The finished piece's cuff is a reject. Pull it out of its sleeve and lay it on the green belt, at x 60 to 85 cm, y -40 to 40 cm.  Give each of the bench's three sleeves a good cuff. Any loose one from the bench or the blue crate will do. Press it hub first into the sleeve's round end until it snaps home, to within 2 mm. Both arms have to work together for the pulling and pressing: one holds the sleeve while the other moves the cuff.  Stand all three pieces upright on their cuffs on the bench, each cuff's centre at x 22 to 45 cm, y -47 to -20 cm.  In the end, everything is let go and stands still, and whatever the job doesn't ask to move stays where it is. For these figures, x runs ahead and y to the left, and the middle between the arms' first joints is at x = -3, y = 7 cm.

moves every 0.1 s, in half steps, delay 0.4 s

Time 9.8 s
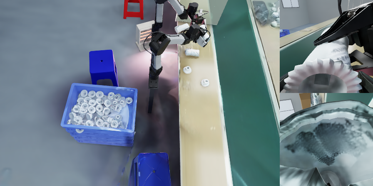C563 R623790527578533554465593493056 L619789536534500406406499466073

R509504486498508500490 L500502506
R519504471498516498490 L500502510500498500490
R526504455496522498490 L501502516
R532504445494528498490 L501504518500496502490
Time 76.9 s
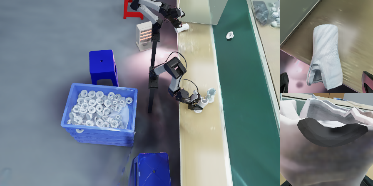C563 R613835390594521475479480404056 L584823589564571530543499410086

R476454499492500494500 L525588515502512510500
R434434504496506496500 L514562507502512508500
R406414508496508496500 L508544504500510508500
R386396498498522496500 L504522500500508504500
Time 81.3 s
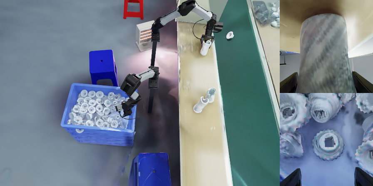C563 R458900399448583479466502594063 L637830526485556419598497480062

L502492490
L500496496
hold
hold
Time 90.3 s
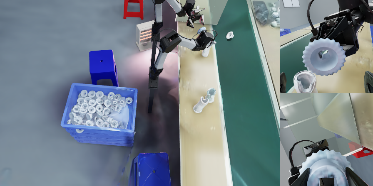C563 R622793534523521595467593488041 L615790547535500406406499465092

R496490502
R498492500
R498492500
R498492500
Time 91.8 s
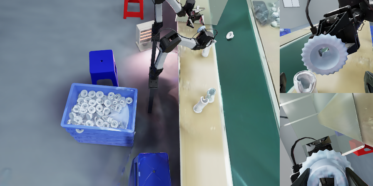C563 R621791535521520596466593488041 L615790547535500406406499465092

hold
L504498492
L505496484
L513492465
L520486455
L526482451
L534474453498494492500
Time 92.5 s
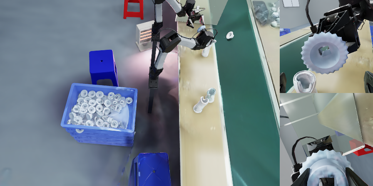C563 R621790535521519596467594488041 L615790547534500406406499466092

L533472467498494492500
L529472477498494492500
L524470489498494492500
L518470493500496490500
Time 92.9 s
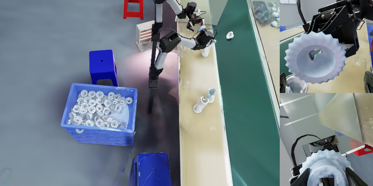C563 R621790535521519596467594488041 L615792538532502405405496468092

L516472497500496490500
L514472497500498490500
L512472498500498490500
L510472498500500490500
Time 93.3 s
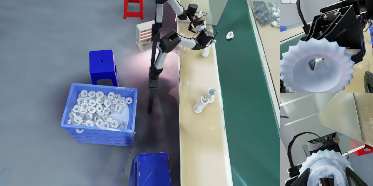C563 R621790535521519596467594488041 L617792535533502406406495467092

L508478498500500492460
L504486498500500496460
L500494500500500498460
L502494500500500498460
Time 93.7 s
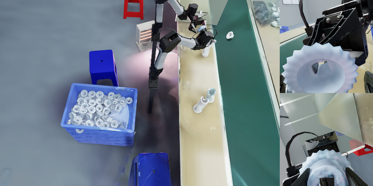C563 R621790535521519596467594488041 L619791535534501406406496466092

L500494500500500498460
L500494500500500498460
R500502500500500500523 L500494500
R500502500500500500523 L500494500
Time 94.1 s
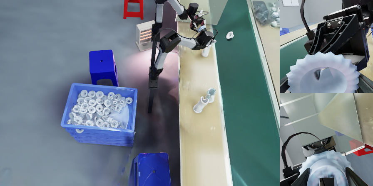C563 R621790535522519596467594488041 L619790534534501406406498466069

R500502500500500500520 L500494500
hold
hold
hold
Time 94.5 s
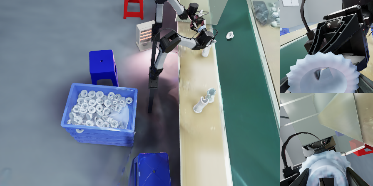C563 R621790535522519596467594488052 L619789534534500406406498466069

R498500490498504490500
R497498480493508482500
R494498454483518461505
R496500434474526443505
R501512420461534427506
R507524416453536418500
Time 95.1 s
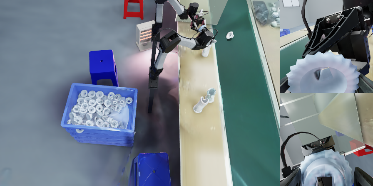C563 R620789535522519596469594489062 L620789534535500406406498465069

R511554428443534414506
R516576437437532414500
R518602451431528419506 L500504500
R516616457425526421500 L500504500
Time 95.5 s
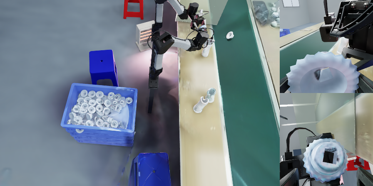C563 R617787527536520591495598481069 L620788534535500406406499465069

R513624467421522423506
R511636476415522429500
R513652479410522437505
R513654479408522441500
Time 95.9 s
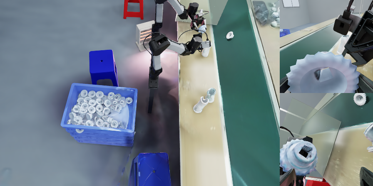C563 R618795518558520579533583455076 L620788534535500406406499465069

R515644479408522445505
R513640479408522449500
R509618482423520463500
R505600482437516476500
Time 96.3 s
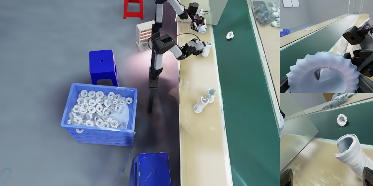C563 R619810516572517567556543429083 L620788534535500406406499465069

R501568482458512490500
R497548484472510497500
R496536488482506501500
R494534492488506504500
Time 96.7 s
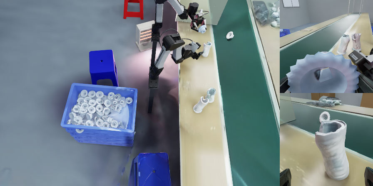C563 R621825516581518556557497418086 L620788534535500406406499465069

R492536492490504506500
R492536494492504506500
R492530494492502506500
R494518496496502504500
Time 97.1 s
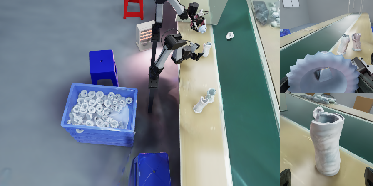C563 R622828514584519551554485417086 L620788534535500406406499465069

R498508498
R498506500
R498504500
hold
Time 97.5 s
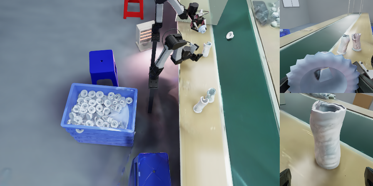C563 R622831513584522549553483417086 L620788534535500406406499465069

hold
hold
hold
R516506509
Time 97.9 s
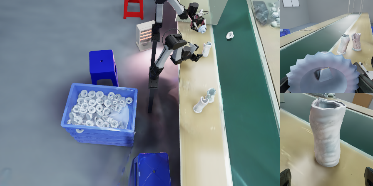C563 R621832513584523549553483417086 L619789534535500406406499465069

R533512519
R570516539
R596514554500500496500
R602510558
R596506552
R572498539
R553492528
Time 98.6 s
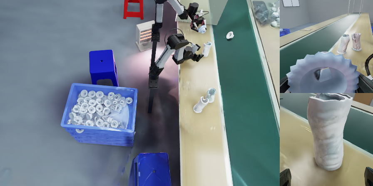C563 R625835515584525548553483417086 L620789534535500406406498465069

R531492517
R520492509
R512492506
R510494506
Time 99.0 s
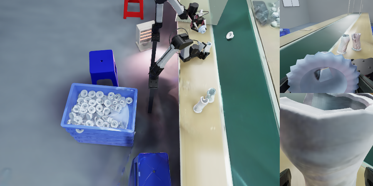C563 R641839524584525548553482417086 L620789534535500406406498465069

R512492506
R512492506
R508494504502500498460
R504496502500500498460
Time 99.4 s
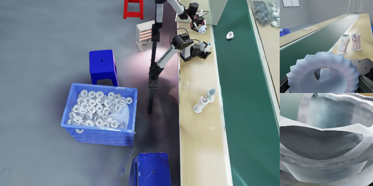C563 R643839525584524548553482417086 L620789534535500406406498465069

R502500500500500498460
R500500500500498500460
R500500502500498500460
R500500500500498500460
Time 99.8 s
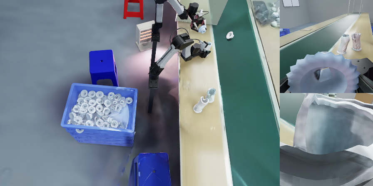C563 R644838526584523548553482417061 L620789534535500406406498465068

R496482496502500500490
R492464492504500502490
R483424483516504511490
R475384471531508519490
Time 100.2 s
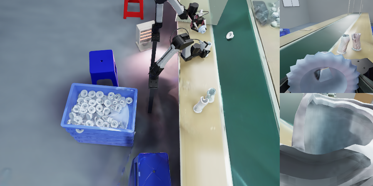C563 R644838526585523548552482417054 L620789534535500406406498465068

R474352459557514526490
R482334457579522531490
R484350449592526541490 L500500498
R484372445598530548490 L502500496
R482380447602530552490 L504500490
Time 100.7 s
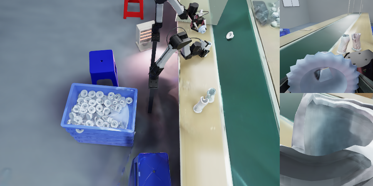C563 R641833524583531547552490415054 L620789534535500406406498465068

R484378451604532552490 L505498484
R487366462606532548490 L507496486
R489356474606532544490 L508492488
R482370499602528544490 L508490494
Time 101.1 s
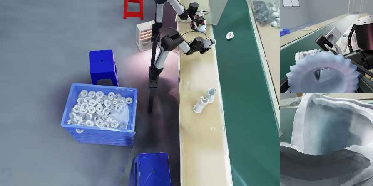C563 R638815517582533546536533413054 L619789534534500406406498466068

R479386517600522544490 L508488496
R479410527581516537490 L508488498
R481426527565510528490 L508488498
R483438521545504514490 L506486498
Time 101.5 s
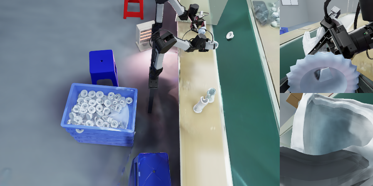C563 R636802512580538546503574433054 L619790532534501406406497466068

R485444515528502503490 L506486498
R488448506518500497490 L506486498
R488448504514500493490 L506486498
R490448504512498492490 L504488500
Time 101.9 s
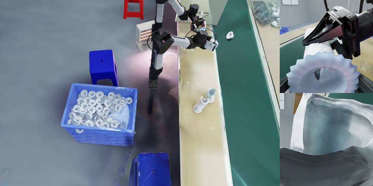C563 R635796514578538550481590461054 L620791532534501406406497466068

R490448502510498492490 L502494500
R490454502508498492490
R494468502504498494490
R496488502
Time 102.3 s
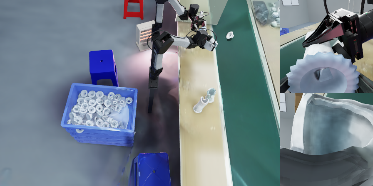C563 R634795516577538551475592469054 L620790532534501406406498466068

hold
R500506500
R500504500
R500504500
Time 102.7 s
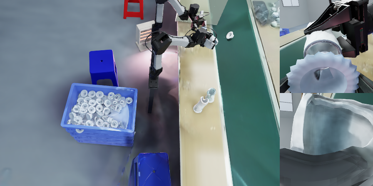C563 R633788516578532553479594473054 L620789532534500406406498466068

hold
hold
hold
L502498496498500500490
L504496490496502498490
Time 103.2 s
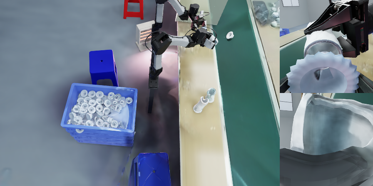C563 R633788516578533554479594473054 L620789532534500406406498466068

L505498486
L507502484496504506490
L506502490496502506490
L504502494496502506490
L502504498498500506490
L502504498498500506490
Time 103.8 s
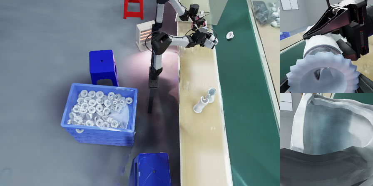C563 R633788516578533554479594473054 L621788530533498406406501467068

L504504490
L505504482
L509502478
L511500480
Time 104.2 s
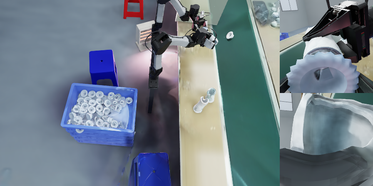C563 R633788516578533554479594473054 L621788529533497405405501467068

L510500488
R500506500 L504500492
R500506500 L502500496
R500506500
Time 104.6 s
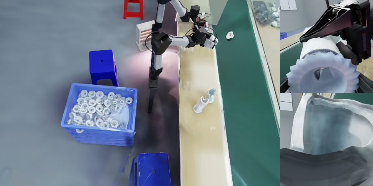C563 R633788516578533554479594473054 L622788527532497405405500468068

R500506500
R500506500
R500506500
R500506500
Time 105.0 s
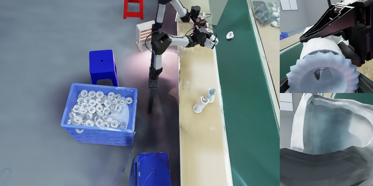C563 R633788516578532554480594473054 L623788526533497406406500467068

R500506500
R500506500
R500506500
R500506500
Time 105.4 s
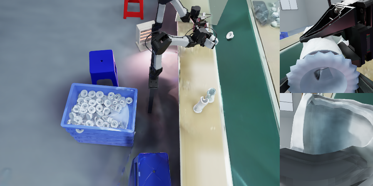C563 R633788516578532554480594473054 L623788525533498406405499467068

R500506500
R500506500
R500506500
R500506500
R500506500
R500506500
R500506500
R500506500
R500506500
R500506500
R500506500
R498504500
R498504500
R487504519502492502490 L498500492
R475502537504482504490 L497500482500504500490
R460502558506472506490 L497500476
R445498578510460506490 L495498470500508500490
R430498597512450508490 L491498466500508500490
R414496613514442509490 L489498462500508498490
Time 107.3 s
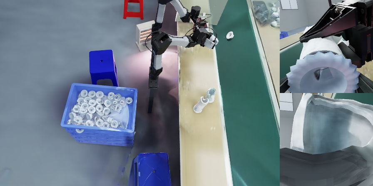C563 R633788516578532554480594473054 L623788525533498406406498467068

R418496607514444509490 L489498466500508498490
R420496607514444509490 L489498468500508498490
R418496607514444509490 L489498468500508498490
R418494607514444507490 L489496468500508498490
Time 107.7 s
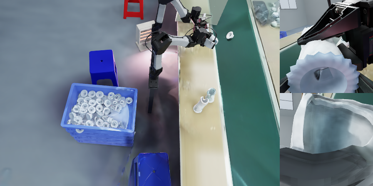C563 R633788517577532554480594472054 L623788524532498405405498468068

R418494607514444507490 L489496468500508498490
R418494607514444507490 L489496468500508498490
R418494607514444507490 L489496468500508498490
R418494607514444507490 L489494468500508498490
R450496566510466506490 L493494480500504498490
R481498525504488504490 L500494492500500498490
R500500496502502502490 L502494500
R519500465498516500490 L502496506500498498490
R517500467498516500490 L502496506500498498522
R513500471498514500490 L502496506500498498522
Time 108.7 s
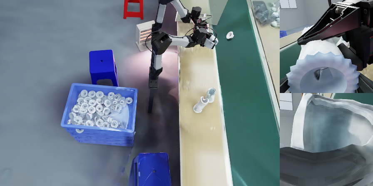C563 R633788517578533554480594472054 L624789523532498405405497468068

R511500476498512500490 L502496506500498498519
R509496480500510500490 L500500506
R509492482500508498490 L500500506
R509490482500508498490 L500500506
R515492463492512494490 L495502516
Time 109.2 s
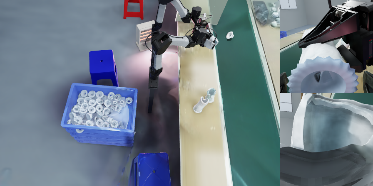C563 R633789516578533552479594472054 L624788523532498405405498468089

R520492447484516489490 L491502524
R527494407463524477490 L480502547
R531500373445530470490 L469504567
R528504343427536467490 L462506561
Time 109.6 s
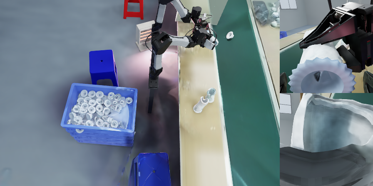C563 R634790514579534550478593471054 L624788523532498405405498468090

R520498329417538467490 L462508545500506502500
R509500324409540473490 L469512523500508504500
R503504322405542482490 L474512511500508504500
R499510322404542492490 L478512505500506504500
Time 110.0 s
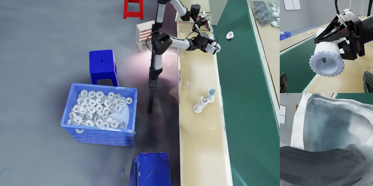C563 R639794499587536533480588457054 L624787531536497407407500464090

R499514322404544500490 L482512505500504504500
R500536332402542512490 L484512505
R498568344401542526490 L484510505
R494608384407534536490 L488508504
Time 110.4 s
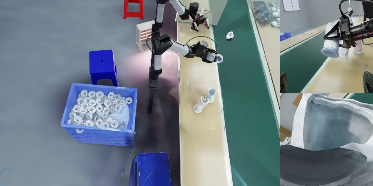C563 R642799475594534503478568430054 L622787535534497406406500466090

R491630418413528539490 L492502502
R490636456433518537490 L496502502
R489634474449514532490
R489598486469508519490
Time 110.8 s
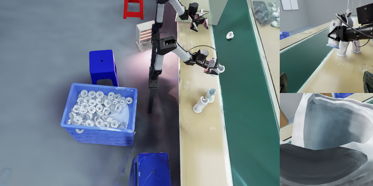C563 R644806444590525464458525413054 L620788535533497406406499467090

R494572492482504511490
R496540500492502504490
R500522502
R500512502
